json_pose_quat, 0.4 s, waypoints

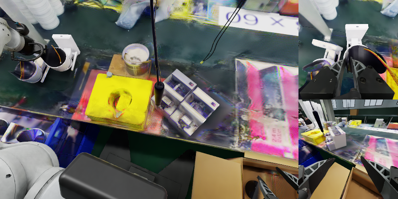R 253 -428 188, 65 57 -50, 65 -76 -3, 82. L 387 630 177, 38 16 -91, 38 -93 -1, 16. Camera 115 -32 818, 35 14 -93, 38 -92 0
{"right": {"position": [0.253, -0.428, 0.188], "rotation": [0.186, -0.816, -0.291, -0.464], "gripper": 0.082}, "left": {"position": [0.387, 0.630, 0.177], "rotation": [0.045, -0.959, -0.186, -0.209], "gripper": 0.016}}

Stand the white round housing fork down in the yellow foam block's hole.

{"right": {"position": [0.254, -0.405, 0.192], "rotation": [0.206, -0.800, -0.310, -0.471]}, "left": {"position": [0.388, 0.627, 0.191], "rotation": [0.043, -0.958, -0.185, -0.213], "gripper": 0.000}}
